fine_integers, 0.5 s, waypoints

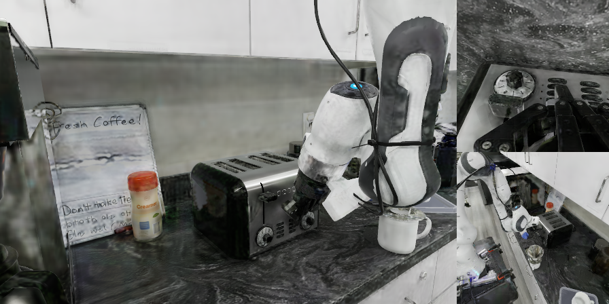R 534 22 71, 45 -17 -88, 8 99 -15, 1. Camera 143 516 375, 78 -59 -21, -61 -79 -3
53381,2232,7087,571,26632,-2261,132

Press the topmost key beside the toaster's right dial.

53310,2298,6697,547,26573,-2246,144
